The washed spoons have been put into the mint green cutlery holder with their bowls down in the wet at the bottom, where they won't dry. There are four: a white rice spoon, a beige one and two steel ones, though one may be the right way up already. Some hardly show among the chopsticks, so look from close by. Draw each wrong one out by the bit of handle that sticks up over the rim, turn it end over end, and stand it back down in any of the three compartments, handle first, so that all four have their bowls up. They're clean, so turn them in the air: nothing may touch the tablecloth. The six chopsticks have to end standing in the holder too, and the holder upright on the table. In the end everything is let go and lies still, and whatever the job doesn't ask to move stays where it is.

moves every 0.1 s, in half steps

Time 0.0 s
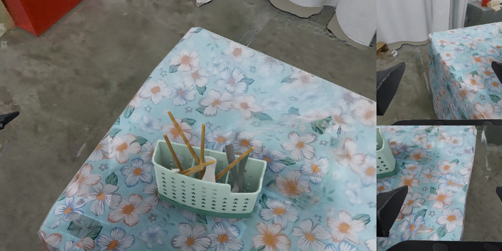C555 R558664292521560577596501473099e511615151 L420660380573530562565500424099e325631253

R493498518500492500500 L519492493500508503500
R485496537500484500500 L539484485499514506500
R483494553502478499500e587458524 L560470479498520507500
R480494559503476500500e602446530 L569468475498524507500
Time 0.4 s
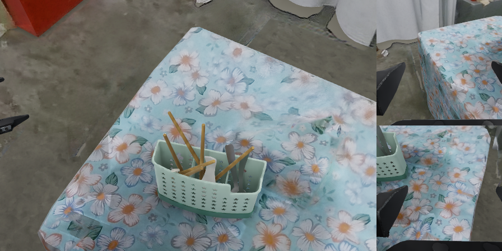C555 R555663300512559580599501485099e520611154 L428657377577534554557501418099e323631259

R481498557500474500500 L570464476499526508500
R488502534500484500500 L543480484499516506500
R488496534500486500500 L543478484501516504500
R479494544500480500500e572452541 L554478476498522507500
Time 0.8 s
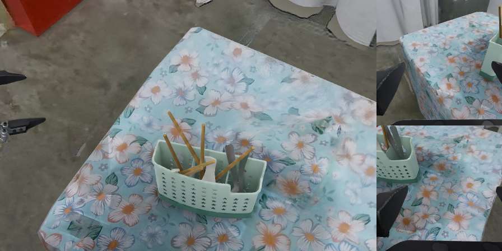C555 R551662308500559581600502498099e533606160 L439653373582539542545503411099e320630270

R478486557502474499500e583444555 L567466476498524507500
R490500530499484498500 L543478484498514504500
R485494527500486500500 L544478481499516506500
R471484535500478500500 L556478477499522508500e495480585
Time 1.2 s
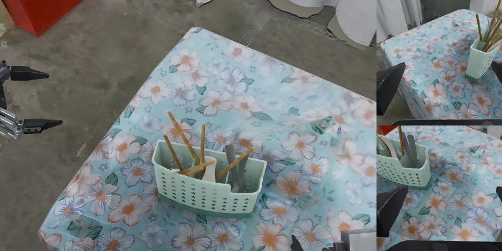C555 R547660316488558580599502513099e543600168 L449649369585543530532503405099e320629283

R473474544502474499500e534498544 L567466476501526507500e498474605
R488486527502486499500e523494530 L539482485499514506500
R483484521502486499500 L537484486499514506500
R467476523500478500500 L554480478496520508500e511474590
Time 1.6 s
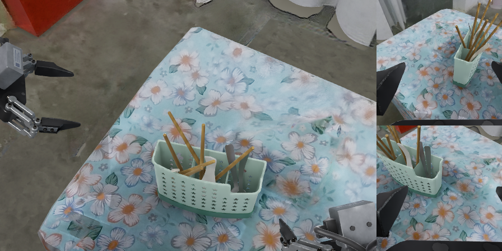C555 R542656322477558578596501527099e548600174 L459644365586548518519502402099e321626298

R463462531502476499500 L564470478499524508500e520466611
R480476520502486499500 L537484492501514507500
R475472517501484502500 L539484488499516506500
R464466515500478500500e519496531 L551480481496520508500e537482580
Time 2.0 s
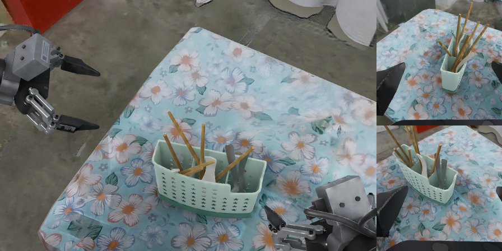C555 R535650326466557575591501540099e550603180 L470640360585552505506501400099e326622314

R462456519503478500500e520494533 L558472483498520507500e543478585
R474472512502486499500 L538484493499514506500
R479478512502488499500 L529490492500510503500
R475478510500488500500 L525492493500510503500e521478540
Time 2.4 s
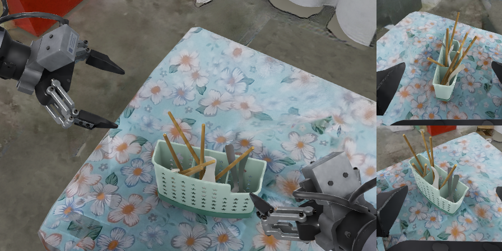C555 R529643328458557571586500551099e553603185 L478637358584555496495500400099e332620326

R480476510500488500500 L524490492498510504500e516468543
R483482508500490500500e512490519 L517492502501506504500
R488486507500494500500e513484513 L514494499
R491490505500494500500 L512496496500504503500e507476522
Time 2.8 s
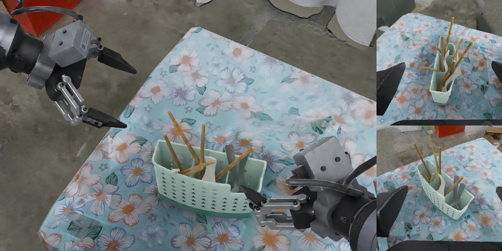C555 R526640329454557568583500556099e555602189 L481635356582556492491500400099e335616332

R491490505500494500500 L512498496e502466526
R492490506502494499500 L510496503501504502500
R491490505 L509496498
R491492505500496500500e508488507 L508496501498504501500
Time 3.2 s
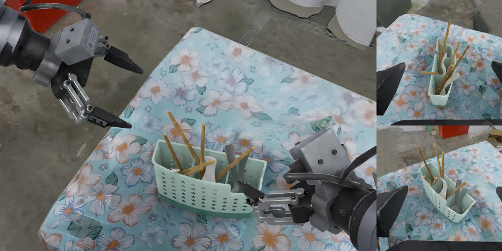C555 R524638330451557567581500559099e555602191 L483634356581557490488500401099e336612335

R494496502e506486505 L504500499e501478514
Le496476511
L498502504
hold
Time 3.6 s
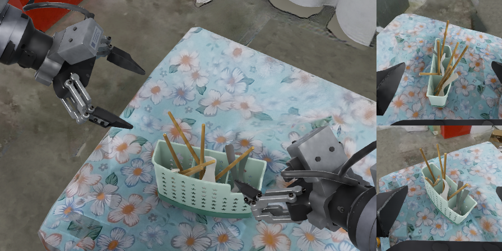C555 R524637330451557566580500560099e556601192 L484634356581558489487499401099e337610337

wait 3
R502502506499494496492
R501506512498486491492
R503508523497476487485
R505512529497470482489
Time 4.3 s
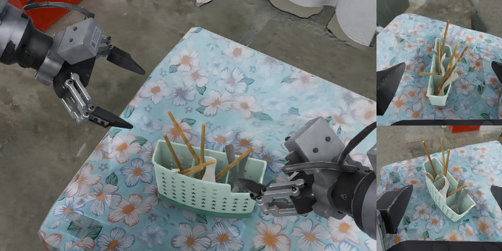C555 R524639333447562558571495570087e558603200 L484634356581558489487499401099e337610337

R510510535495470481484
R508510534495470481489
R507510535495468481485
R508512534494468479490e513472589
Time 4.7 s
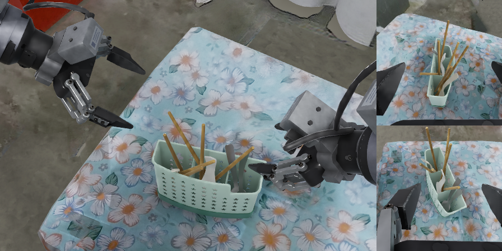C555 R526641339445571543552489585069e560603218 L484634356581558489487499401099e337610337

R508512534494468479485e512464587
R512514531496468478489
R507516532494468479484
R507514532494470479489
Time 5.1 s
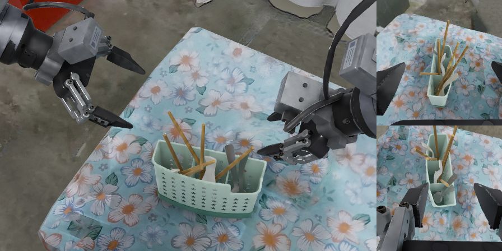C555 R528644345448581528528485595052e561597236 L484634356581558489487499401099e337610337

R507512532494470479484e497448581
R509512531494468479489e493438579
R513514530494468476484
R510518530493468478490
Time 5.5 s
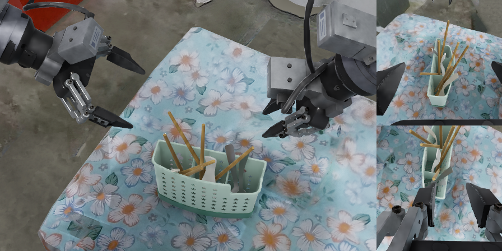C555 R529646352456589514503486599035e558587251 L484634356581558489487499401099e337610337

R507524525493468478487e478434573
R509532521494470476492
R501548512493472478493
R494554502494474482500e476476544
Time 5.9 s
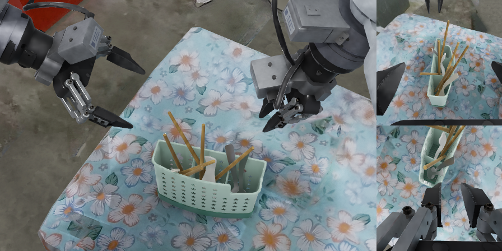C555 R529653356468595502480491597024e554579264 L484634356581558489487499401099e337610337

R493544501495480486500e482474532
R500534497496486488500
R496528498498488491500
R493526498499488493500
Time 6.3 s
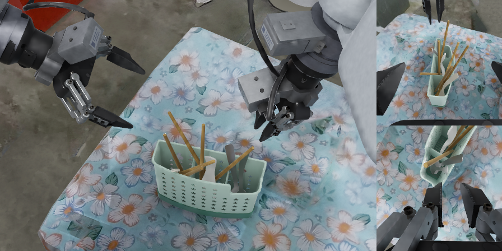C555 R529659356475597498469494595023e551575268 L484634356581558489487499401099e337610337

R490524497498490494500e489472516
R490520497496492495500e489462519
R502516496498494494500
R503516498499494496500
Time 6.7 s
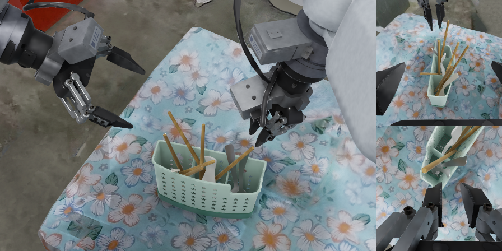C555 R528662356478597496464496593023e549571271 L484634356581558489487499401099e337610337

R498516497499494496500e490480513
R494516499499494496500e488474517
R499508498499496496500
hold
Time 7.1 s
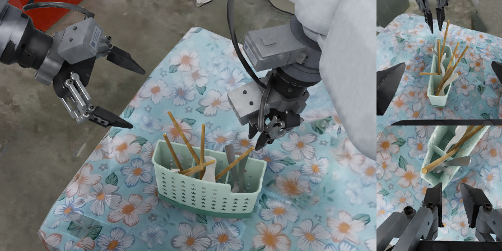C555 R528665356480598495462497592023e548569272 L484634356581558489487499401099e337610337

hold
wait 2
R496518501500496503500
R494532502500492503500
R497532500500494503500
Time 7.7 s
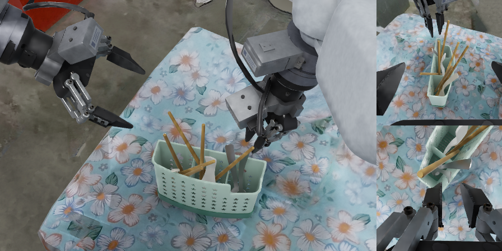C555 R527668356479598494459497591023e547570274 L484634356581558489487499401099e337610337

R499526498
R500522500e491490512
R498522497e490486513
R502518496
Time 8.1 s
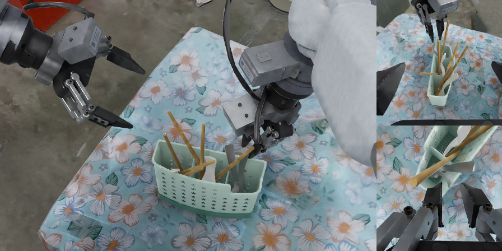C555 R526672356478597494458496591023e546570275 L484634356581558489487499401099e337610337

R502514499
R497514500
R499516498
R499516496
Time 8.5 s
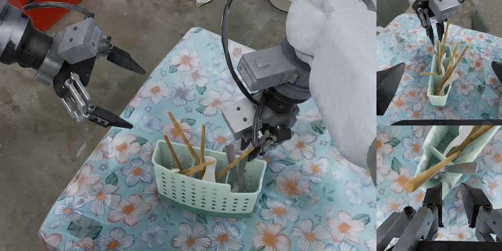C555 R526675356478597494458496591023e546570275 L484634356581558489487499401099e337610337

R500510497500498500477
R499506498500498500477e493494508
R500504500500498500486e495492506
hold
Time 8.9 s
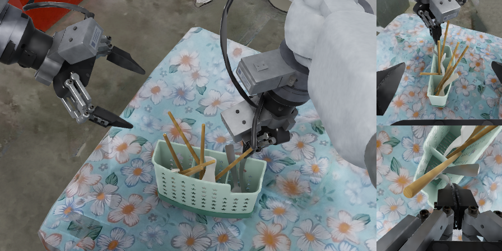C555 R525676356478597494457496590003e546570276 L484634356581558489487499401099e337610337

hold
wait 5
R506484495502502503498
R511468489506506508498
R513442490509506508498
